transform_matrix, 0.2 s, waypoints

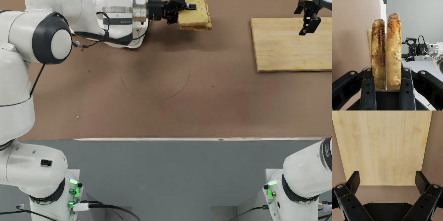R 516 -438 140, 0 5 -100, -100 -1 0, 87. L 606 -74 106, 4 -100 -8, -3 -9 100, 36. Camera -211 16 1063, 40 1 -92, 0 -100 -1
right matrix: 0.012 -1.000 -0.003 0.516 -0.999 -0.012 0.053 -0.438 -0.053 0.002 -0.999 0.140; gripper: 0.087
left matrix: 0.999 -0.032 0.044 0.606 0.041 -0.086 -0.995 -0.074 0.035 0.996 -0.084 0.106; gripper: 0.036

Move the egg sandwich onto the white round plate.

right matrix: 0.013 -1.000 0.000 0.516 -0.999 -0.013 0.047 -0.438 -0.047 0.000 -0.999 0.141; gripper: 0.088
left matrix: 1.000 0.003 0.012 0.600 0.012 -0.114 -0.993 -0.030 -0.001 0.994 -0.114 0.107; gripper: 0.035
